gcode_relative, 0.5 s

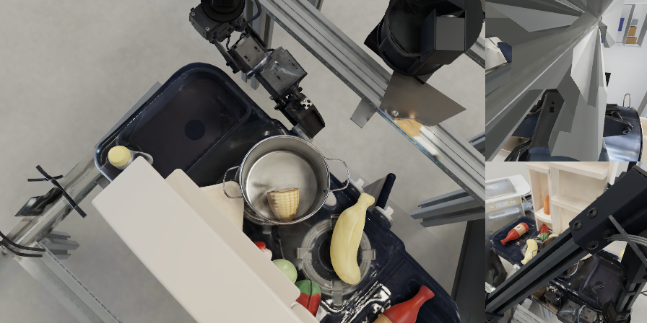R 150 -29 -19, 10 96 -25, 0 25 97, 12. Camera 321 13 751, -11 -10 -99, -66 75 0

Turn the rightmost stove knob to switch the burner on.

G91 G1 X-16.5 Y0.1 Z1.0 A-1.0 B1.4 C6.1 S47.2
